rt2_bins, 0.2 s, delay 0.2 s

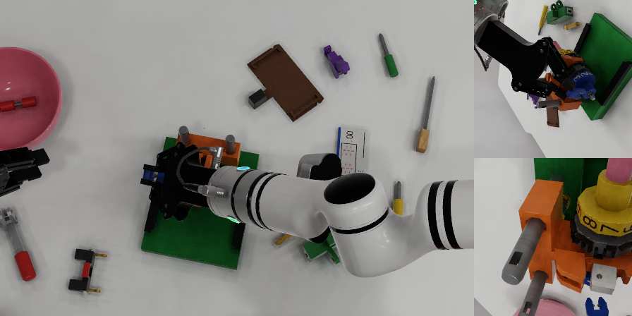R 377 88 117, 38 63 -68, -92 27 -27, 13. L 391 223 152, 37 -76 -53, -23 47 -85, 29. Camera 102 9 1035, 30 -3 -95, -9 -100 0

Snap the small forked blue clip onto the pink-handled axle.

0 128 128 128 128 128 128 255 128 128 128 128 128 128 144
